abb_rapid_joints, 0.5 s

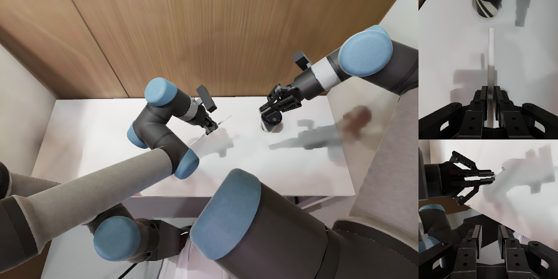R joints -217 -104 104 -54 -61 -56, 348 -193 342, -13 70 -71, 12 -70 -71, 20. L joints -225 -97 132 -152 -104 18, 382 -28 196, 15 -49 -86, -92 -39 6, 9. Camera -14 -31 869, 45 2 -89, 0 -100 -2
T_ROB_R: MoveAbsJ [-216.7,-103.5,103.8,-53.9,-61.0,-56.3], vmax, fine, tool0;
T_ROB_R: g_MoveTo 20.3;
T_ROB_L: MoveAbsJ [-225.1,-97.5,132.2,-152.3,-103.7,17.6], vmax, fine, tool0;
T_ROB_L: g_MoveTo 8.5;

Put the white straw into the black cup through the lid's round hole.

T_ROB_R: g_MoveTo 20.6;
T_ROB_L: MoveAbsJ [-233.0,-101.9,133.3,-163.8,-109.1,19.8], vmax, fine, tool0;
T_ROB_L: g_MoveTo 8.6;
